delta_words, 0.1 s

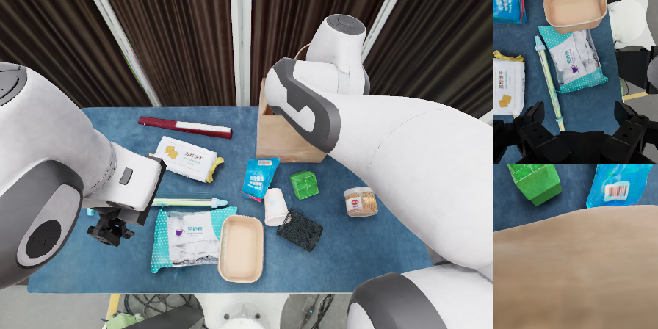R 134 645 405, -11 99 -1, -98 -11 17, 77. L -204 481 122, -1 100 -3, -22 -3 -98, 85. Camera 776, 0 92 40, 100 0 0

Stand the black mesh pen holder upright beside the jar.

R up 46 tipaway 0 close 1 L right 0
